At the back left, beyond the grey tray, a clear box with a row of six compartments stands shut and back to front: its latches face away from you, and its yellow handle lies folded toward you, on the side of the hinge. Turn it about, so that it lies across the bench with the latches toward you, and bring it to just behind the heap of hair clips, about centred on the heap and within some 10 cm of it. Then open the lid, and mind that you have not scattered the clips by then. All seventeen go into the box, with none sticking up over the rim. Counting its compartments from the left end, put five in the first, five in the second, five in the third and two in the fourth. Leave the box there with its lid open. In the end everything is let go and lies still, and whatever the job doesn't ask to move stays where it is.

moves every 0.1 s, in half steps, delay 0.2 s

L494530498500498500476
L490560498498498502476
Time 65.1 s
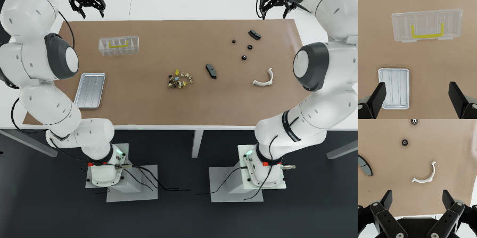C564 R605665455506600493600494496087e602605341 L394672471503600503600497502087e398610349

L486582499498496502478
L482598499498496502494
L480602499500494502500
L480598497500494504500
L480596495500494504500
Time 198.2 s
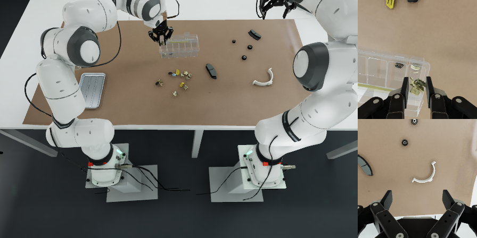C564 R605665455506600493600494496087e602605341 L473720477502600499402501478028e408626379

L501526526502516504490
L503524522504512506490
L503518518504510506490
L503516516504510506490
L503516514506510506490
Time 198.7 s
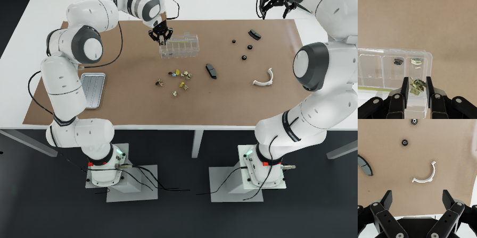C564 R605665455506600493600494496087e602605341 L472725482502600498401502488028e408631385

L503518514506510506490
L503520514506510506490
L503522516506510504490
L505520518506508504490
L505514518508508504490
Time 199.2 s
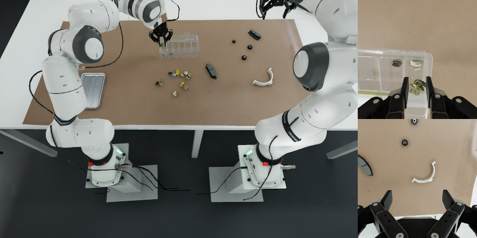C564 R605665455506600493600494496087e602605341 L472728482502600497401501489028e408632386

L503508518508508504490
L503504518508508506490
L503502518508508506490
L503502516508508506490
L503504516508508506490
L503504514508508506490
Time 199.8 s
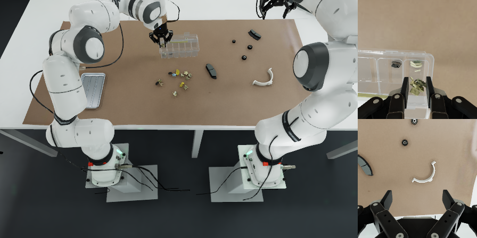C564 R605665455506600493600494496087e602605341 L472730482502600496401502489028e408633387

L503504514508508506490
L503504514508508504490
L503504514508508504490
L503504514508508504490
L503504514508508504490
L503504514508508504490
L502504512506508504490
L500504506504506504490
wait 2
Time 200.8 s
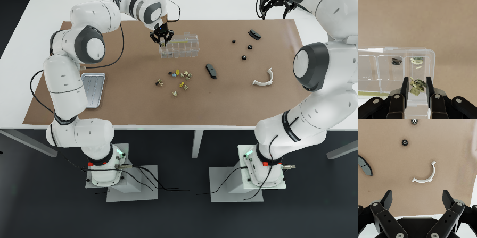C564 R605665455506600493600494496087e602605341 L473730484501600499400501491028e409633387

hold
hold
hold
hold
hold
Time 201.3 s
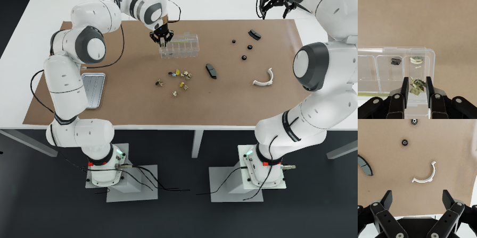C564 R605665455506600493600494496087e602605341 L472730484500600500400500493028e409633387

hold
L502500500500500500514
L500500500500500500507
L500498500500500500507
hold
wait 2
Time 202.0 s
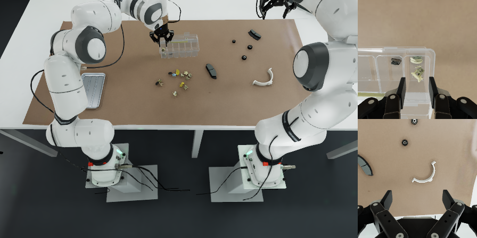C564 R605665455506600493600494496087e602605341 L473730484500600500400500493035e409633387

hold
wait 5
L500482500
L500462500
L503464482500484500519
L506470458498468500519
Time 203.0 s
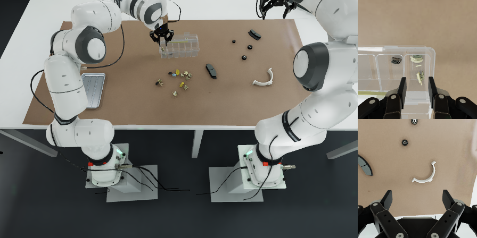C564 R605665455506600493600494496087e602605341 L473729485500600500400500493035e409633387

L510478436496454502518
L511484420496446500505
L509486414496442500500
L505488414496442500500
L501490416498442500500
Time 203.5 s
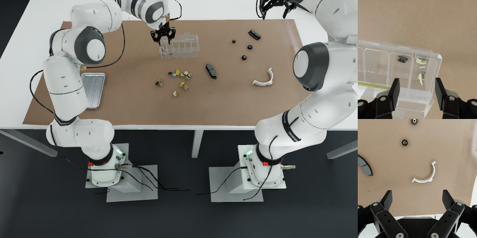C564 R605665455506600493600494496087e602605341 L476726481500600501404500473054e410631384

L501490418498442500500
L499492418500440500500
L499492418500440500500
L499492418500440500500
L499492418500440500500
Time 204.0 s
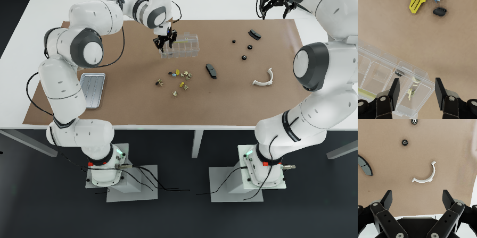C564 R605665455506600493600494496087e602605341 L479725471500600500418500443054e411625377

L499490418500440498500
L501492418500440498500
L499492420500440498500
L497494420500440500500
L497500426500440500500
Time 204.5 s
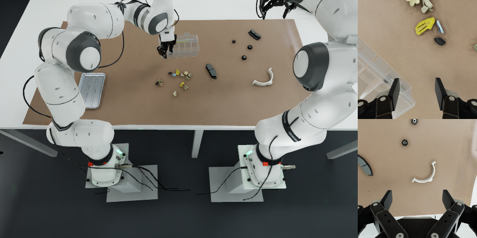C564 R605665455506600493600494496087e602605341 L481725460500600500442500418054e412620370

L497504430500440500500
L496518436500450498500
L494526442500462498500
L492528450498474498500
L490528460498482498500
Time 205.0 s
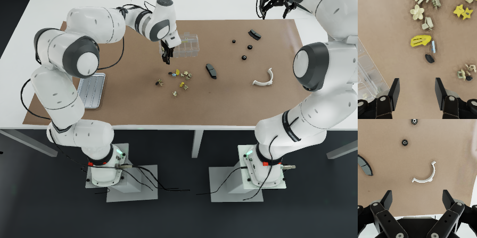C564 R605665455506600493600494496087e602605341 L483726451500600500470500404054e413616364

L491524468498486498500
L491520474500490498500
L493520476500490498500
L495520478500492500500
L495522478498492500500
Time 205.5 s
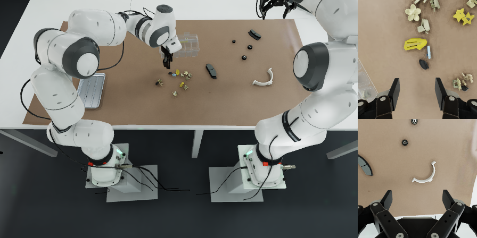C564 R605665455506600493600494496087e602605341 L483731448500600500476500403054e413616363

L495522480498492500500
L497520484500492500500
L497516486500492500500
L497514486500494500500
L497512486500494500500
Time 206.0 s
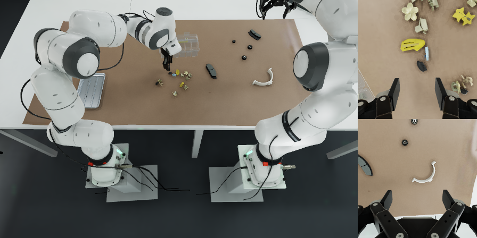C564 R605665455506600493600494496087e602605341 L482733447500600500477500403054e413616363

L498510488500494500500
L498510488500494500500
L498510488500494500500
L498510488500494500500
L498510488498494500500
L497510486498494500500
L497510486498494500500
L497510486498494500500
L497510486498494500500
L497510486498494500500
L498508488
L500506492
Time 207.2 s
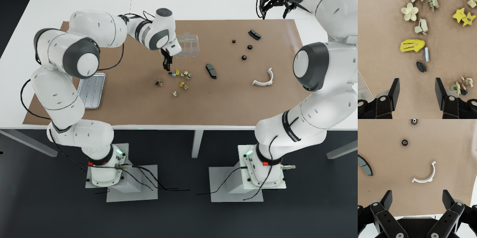C564 R605665455506600493600494496087e602605341 L482734446500600500478500402054e413616363

L500502496
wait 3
L502496498
L502498498
L502498498
L500498498
hold
hold
L500514498
L500528498
L500538498
L502534498
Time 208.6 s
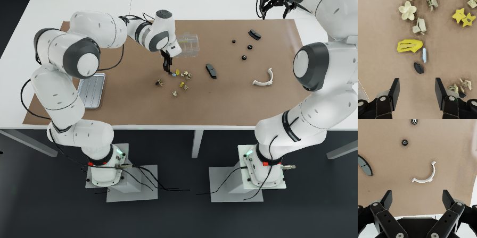C564 R605665455506600493600494496087e602605341 L482736445500600500480500402054e413616363

L504534502
L504530504
L502528506
L500528508
L500528508
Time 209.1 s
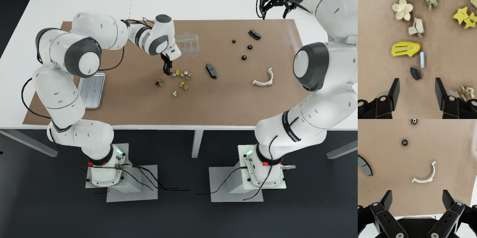C564 R605665455506600493600494496087e602605341 L482740444501600499481499402054e414617365

L500528510
L500526510
L500520510
L500514510
L498510510
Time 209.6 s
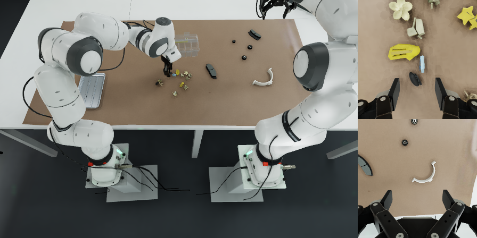C564 R605665455506600493600494496087e602605341 L482744444502600498481499402054e414618367

L498506510
L500506508
L500504508
L502504508
L502504508
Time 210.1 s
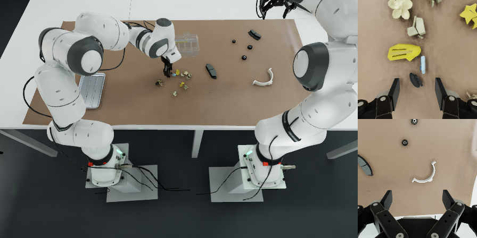C564 R605665455506600493600494496087e602605341 L482745444501600499481499402054e414619367

L502504508
L500504508
L500504508
L502504506
L502504506
L502504506
L502504506
L502504506502500500460
L502502506502500500460
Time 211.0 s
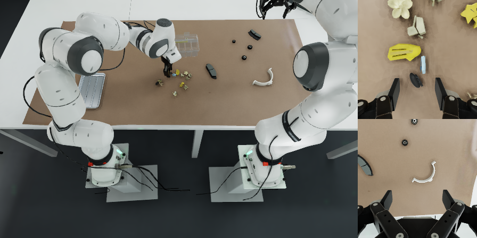C564 R605665455506600493600494496087e602605341 L482745444500600499480499402053e414619368

L502502504500500500460
L500500502500500500464
L500500502500500500479
L500500502500500500482
L500500502500500500482
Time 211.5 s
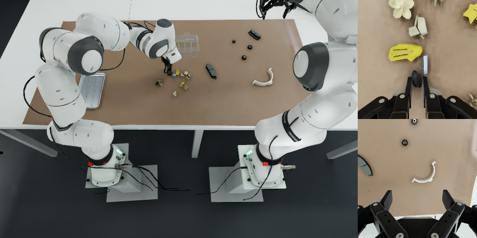C564 R605665455506600493600494496087e602605341 L482746445500600500480500402018e414619368

L500500502500500500482
L500500502
L500500502
L500500502
L500500502
L500460502
L502420502
L498376500500488502490
L494340490498476502490
L487318480498480500490
L485360475496486500490
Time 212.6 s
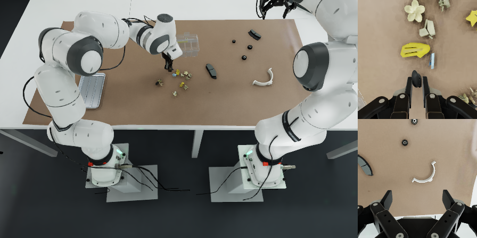C564 R605665455506600493600494496087e602605341 L483738448500600501483501401018e414618366

L481366471496494500490
L479368469494498500490
L481354471494500498490
L485384475494502496490
L489424472494504496490
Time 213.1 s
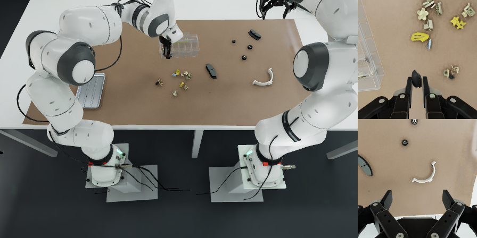C564 R605665455506600493600494496087e602605341 L482712448499600502492502400018e413613355

L493464470494504496490
L495488470492504496490
L495494470492504496490
L495494472492504498490
L495494472494504498490
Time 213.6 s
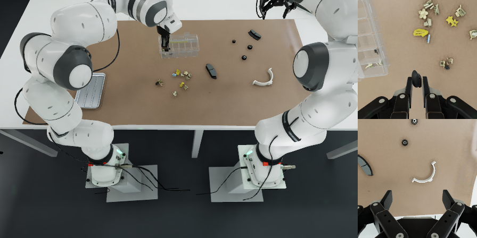C564 R605665455506600493600494496087e602605341 L481701448499600503492503400018e412611351

L497494472494506498490
L497494472494506496490
L497494472494506496490
L497494472494504496490
L497494472494504496490
L497494472494504496490
L497494472494504496490
L497494472494504496490
L497494472494504496490
L493494476494504498490
L491492480
L491492486
L494494490
L494496490
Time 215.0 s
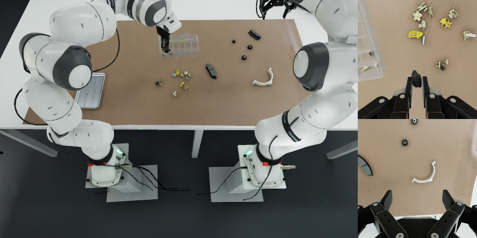C564 R605665455506600493600494496087e602605341 L481701446501600499491500400018e412611350

L496496492
L496496496
L498496498
hold
hold
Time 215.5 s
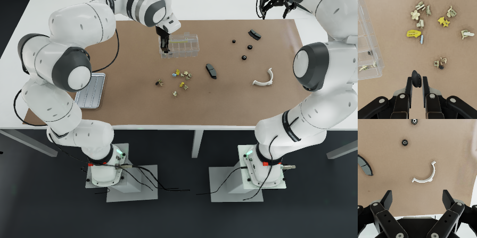C564 R605665455506600493600494496087e602605341 L480700445500600499491499400018e412610349

hold
L497508514500516500490
L493516528502532500490
L492524542502546500490
L492532554502550500490
L496538566502552500490
L501544574502554500490
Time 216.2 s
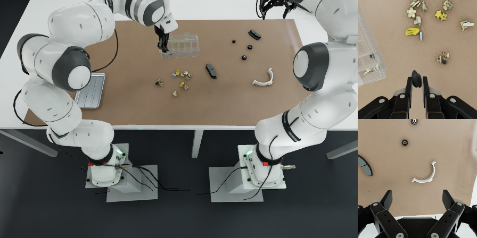C564 R605665455506600493600494496087e602605341 L478701447500600499475499403018e411611350

L505546582502554500490
L505544584502554500490
L507544586502554500490
L505544586502554500490
L505542586504556502490
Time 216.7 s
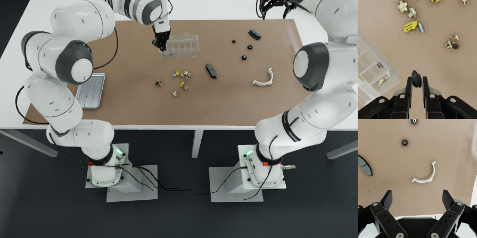C564 R605665455506600493600494496087e602605341 L476706454501600499443499418018e411613356

L505544586504556500490
L507544586504554500490
L505544586504554500490
L505544586502554500490
L505546586502554500490
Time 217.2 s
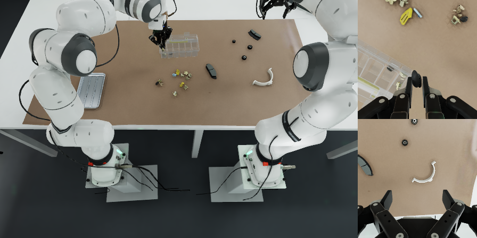C564 R605665455506600493600494496087e602605341 L474710463500600499418499443017e410617365

L507546584502554500490
L505548580502554500490
L507552574502552500490
L505554568502550502490
L506558558502534502490
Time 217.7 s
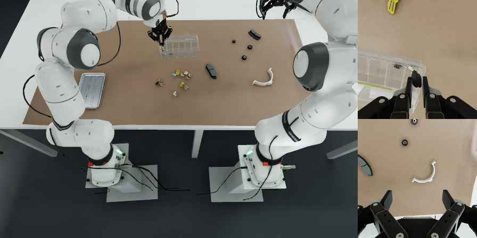C564 R605665455506600493600494496087e602605341 L472715473501600499403500475017e410622374

L510558548502518502490
L512556540502508500490
L511546536
L511540534
L509538532
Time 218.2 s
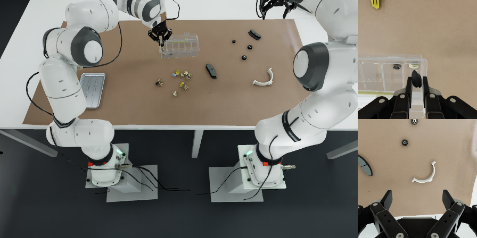C564 R605665455506600493600494496087e602605341 L471722478500600498400500492017e410626380

L509540532
L509542530
L509546530
L507544528
L507538528
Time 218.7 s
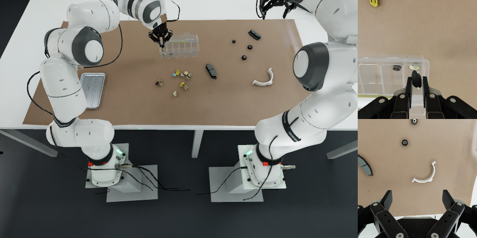C564 R605665455506600493600494496087e602605341 L472725478501600498400501492017e410628381

L507534526
L505528526
L505528526
L505526526
L505526526
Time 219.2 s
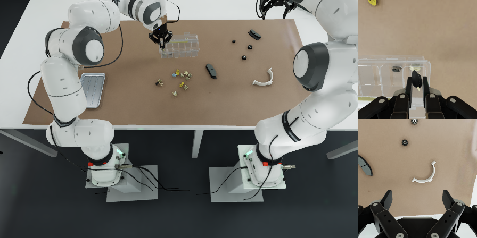C564 R605665455506600493600494496087e602605341 L472727479501600498400501492017e410629382

L505526526
L505526526
L505526526
L507526522
L509518516
L508510512
L508500508
L506496506
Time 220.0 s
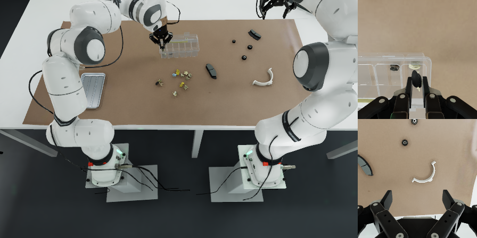C564 R605665455506600493600494496087e602605341 L472730481501600499400501494017e410630384

L506496504
L506496502
L506498502
L506498500
L506498500
L506498500
L504500500
L504500500
L504500500
L504500500
L504500500
L504500500
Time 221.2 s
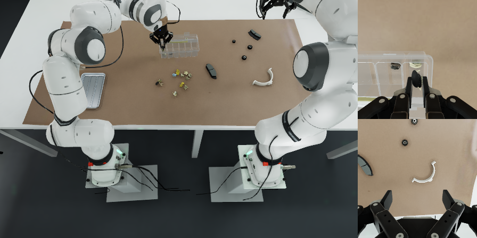C564 R605665455506600493600494496087e602605341 L472730482501600500400501493017e410631384

hold
hold
hold
hold
hold
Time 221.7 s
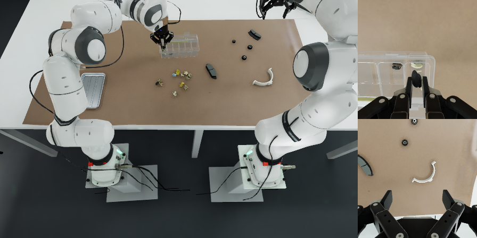C564 R605665455506600493600494496087e602605341 L473730482501600500400501493017e410631384

hold
hold
L498498500500500502514
L498498500500500502507
L498498500498500502507
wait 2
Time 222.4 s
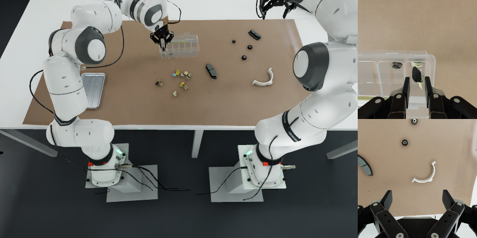C564 R605665455506600493600494496087e602605341 L473730482500600500400500493025e410631384

hold
hold
hold
hold
hold
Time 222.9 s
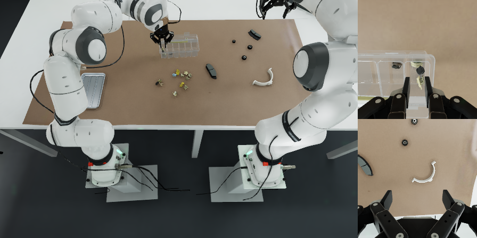C564 R605665455506600493600494496087e602605341 L473730482500600499400500493024e410631385

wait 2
L500482498
L500462498
L513464471502486500530
L528470443502474498530
L529478433500472498528
L535482413500468498515
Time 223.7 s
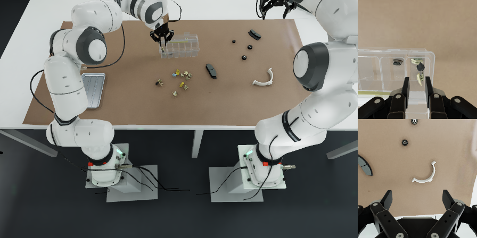C564 R605665455506600493600494496087e602605341 L474727482499600500401499489032e411631384

L534484403500462498500
L527486413502466498500
L527488409502464496500
L528488405502462496500
L521490415502466496500
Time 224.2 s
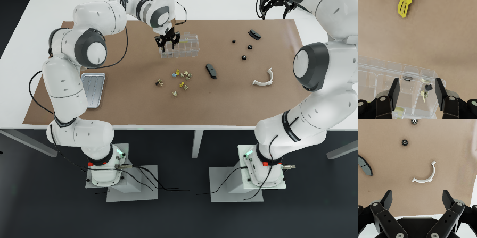C564 R605665455506600493600494496087e602605341 L482726471498600499405498469054e413627379

L523490409502464496500
L526490405502462496500
L521490415502466496500
L525490411502464496500
L527490407502460496500
